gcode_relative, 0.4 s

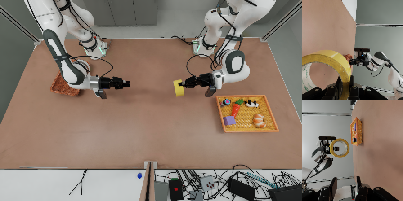R 461 -139 242, -2 99 -16, -1 -16 -99, 40. L 496 196 294, 9 -97 -23, 7 -23 97, 18. Camera 822 23 938, -33 -1 -94, 0 100 -1

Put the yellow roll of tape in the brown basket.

T1 G91 G1 X-5.0 Y56.9 Z-15.5 A4.4 B-0.2 C0.3 S40.3
T2 G91 G1 X-19.5 Y-93.8 Z11.0 A-8.7 B-2.8 C-2.1 S0.0
